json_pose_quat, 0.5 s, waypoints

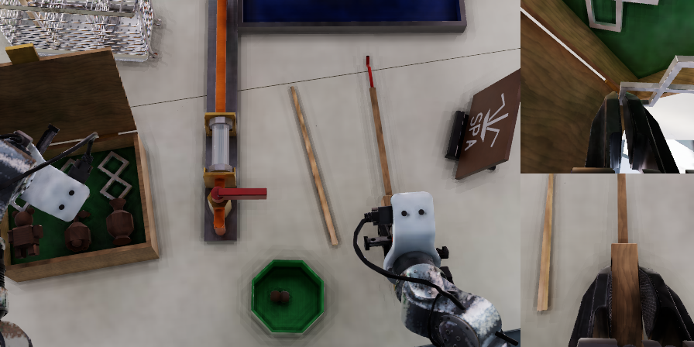R 288 -202 34, 78 -6 -62, -6 -100 1, 20. L 411 253 104, 42 12 -90, -70 67 -24, 4. Camera 72 8 930, 32 -5 -95, -16 -99 0
{"right": {"position": [0.288, -0.202, 0.034], "rotation": [0.020, 0.900, -0.026, 0.435], "gripper": 0.020}, "left": {"position": [0.411, 0.253, 0.104], "rotation": [0.223, -0.405, 0.886, -0.032], "gripper": 0.004}}

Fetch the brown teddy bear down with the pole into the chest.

{"right": {"position": [0.287, -0.202, 0.030], "rotation": [0.017, 0.899, -0.026, 0.437], "gripper": 0.000}, "left": {"position": [0.411, 0.254, 0.097], "rotation": [0.224, -0.403, 0.887, -0.026], "gripper": 0.000}}
